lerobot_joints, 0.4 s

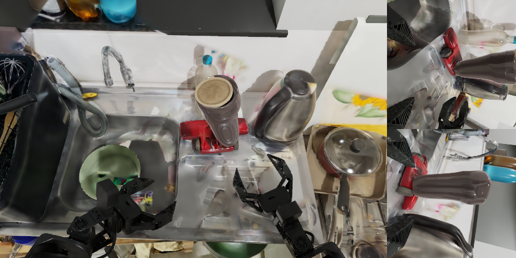R joints 27 -9 5 -99 5 -23 -3, 426 -198 106, 99 15 -2, 15 -97 18, 95. L joints 8 31 -15 -114 21 31 -38, 393 43 80, 39 -82 -41, -82 -51 24, 95. Camera 160 30 820, 48 -11 -87, -23 -97 0
{"right_j1.pos": 27.1, "right_j2.pos": -9.3, "right_j3.pos": 5.3, "right_j4.pos": -99.0, "right_j5.pos": 4.9, "right_j6.pos": -23.0, "right_j7.pos": -2.6, "right_grip.pos": 100, "left_j1.pos": 7.5, "left_j2.pos": 31.2, "left_j3.pos": -14.8, "left_j4.pos": -114.5, "left_j5.pos": 21.5, "left_j6.pos": 30.7, "left_j7.pos": -37.8, "left_grip.pos": 100}

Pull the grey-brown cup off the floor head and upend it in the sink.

{"right_j1.pos": 23.0, "right_j2.pos": -12.5, "right_j3.pos": 11.5, "right_j4.pos": -92.8, "right_j5.pos": 4.9, "right_j6.pos": -27.7, "right_j7.pos": -10.6, "right_grip.pos": 100, "left_j1.pos": 5.4, "left_j2.pos": 29.7, "left_j3.pos": -17.0, "left_j4.pos": -110.9, "left_j5.pos": 20.1, "left_j6.pos": 29.2, "left_j7.pos": -38.3, "left_grip.pos": 100}
